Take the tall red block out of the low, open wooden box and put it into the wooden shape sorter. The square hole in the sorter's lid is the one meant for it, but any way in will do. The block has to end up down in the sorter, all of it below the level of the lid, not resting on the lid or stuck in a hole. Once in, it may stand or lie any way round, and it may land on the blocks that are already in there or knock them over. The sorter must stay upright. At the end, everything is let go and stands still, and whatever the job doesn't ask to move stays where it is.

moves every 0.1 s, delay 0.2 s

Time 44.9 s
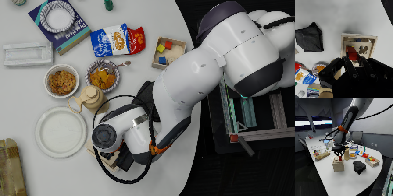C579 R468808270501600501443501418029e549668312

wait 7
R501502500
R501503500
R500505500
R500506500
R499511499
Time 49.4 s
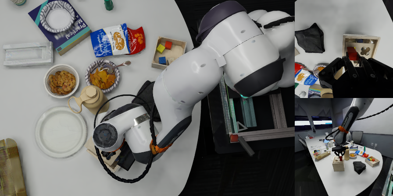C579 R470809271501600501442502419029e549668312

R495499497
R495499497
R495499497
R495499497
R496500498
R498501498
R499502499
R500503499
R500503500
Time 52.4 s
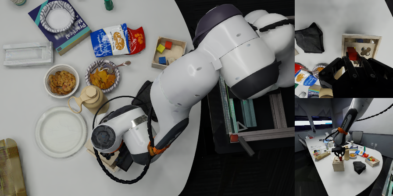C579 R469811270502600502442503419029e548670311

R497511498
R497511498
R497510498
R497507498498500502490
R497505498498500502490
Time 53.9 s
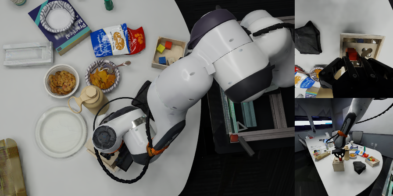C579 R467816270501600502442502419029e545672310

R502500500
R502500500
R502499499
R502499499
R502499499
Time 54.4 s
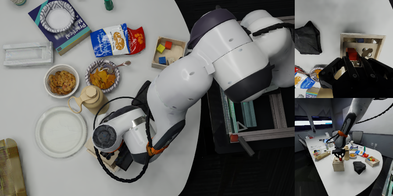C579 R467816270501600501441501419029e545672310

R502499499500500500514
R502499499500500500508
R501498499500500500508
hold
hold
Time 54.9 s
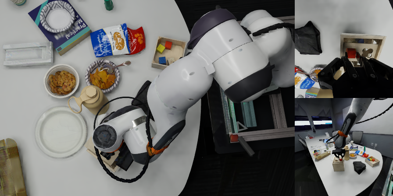C579 R468816270501600501442501419037e545672310

hold
hold
hold
hold
hold
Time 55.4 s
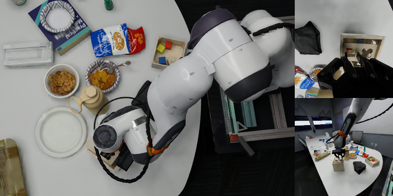C579 R468816270501600501442501419037e545672310

hold
R501493501
R501485501
R501467501500500500540
R503452502501500499540
R504441502501500499540
R504435503501500499540
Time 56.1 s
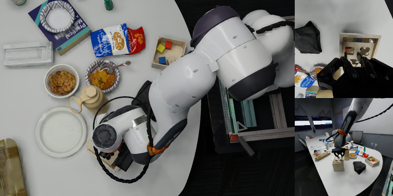C579 R467810269500600500442500419047e548669312

R505453503501500499531
R505473503501500499523
R505492502501500499515
R505503502501500498506
R503505501
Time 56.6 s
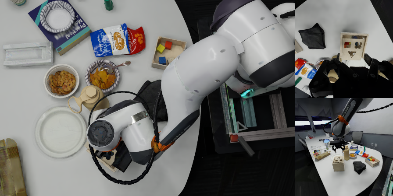C579 R467792270499600500441499419084e556663316

R501504500
R500502500
R499502499
R498502499
R498501498
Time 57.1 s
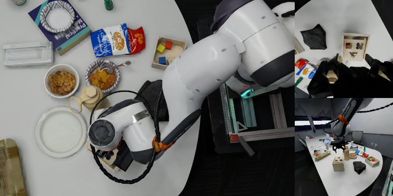C579 R469793270500600501441501419087e557663316

R497501498
R497500498
R497500498
R497500498
R498500499
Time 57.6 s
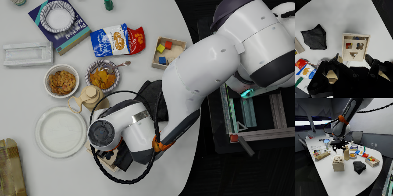C579 R468793270501600501441501419087e556663316

hold
hold
hold
hold
hold
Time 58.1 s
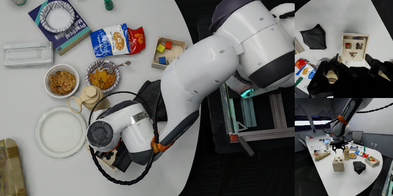C579 R468794270501600501441501419087e556663316

hold
hold
hold
hold
hold
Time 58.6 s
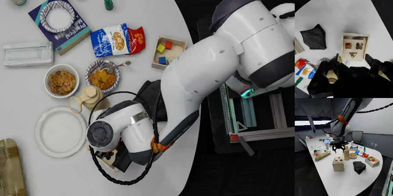C579 R468794270501600501441501419087e556663316

hold
hold
hold
hold
hold
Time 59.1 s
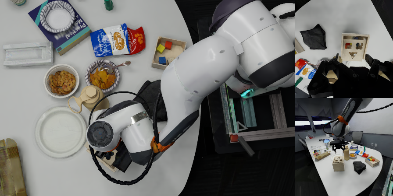C579 R468794270501600501441501419087e556663316

done
